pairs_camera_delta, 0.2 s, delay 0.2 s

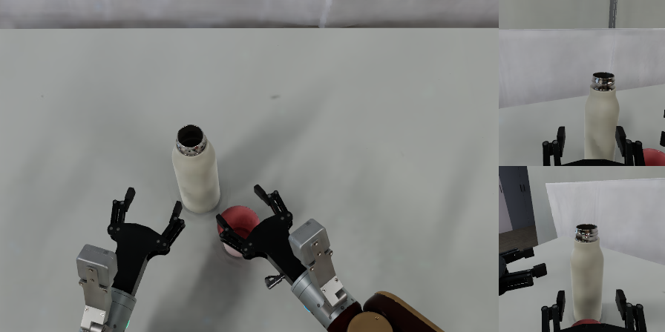R -10 62 942, -64 -66 38, 77 -58 27, 65. L -139 56 934, 30 -85 42, 95 27 -12, 66. Camera 1043, 0 -42 -91

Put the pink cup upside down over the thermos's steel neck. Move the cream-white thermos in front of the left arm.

R: position x=+29 y=+43 z=+14 rotation rx=-2.5 ry=+1.9 rz=-1.1 grip=+1 | L: position x=+12 y=-12 z=-8 rotation rx=+0.5 ry=+0.2 rz=-0.6 grip=+1
